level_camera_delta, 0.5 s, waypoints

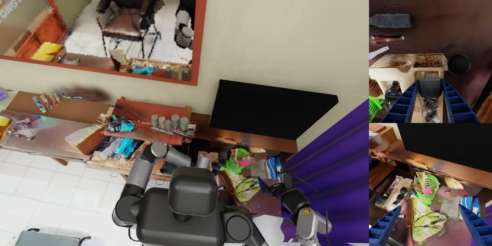R 450 1025 286, -22 59 78, 97 1 26, 102. L 130 1305 346, 8 99 8, -99 7 10, 41. Camera 1368, 2 86 50, 100 -2 0

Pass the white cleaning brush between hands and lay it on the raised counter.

L500501499500501500515
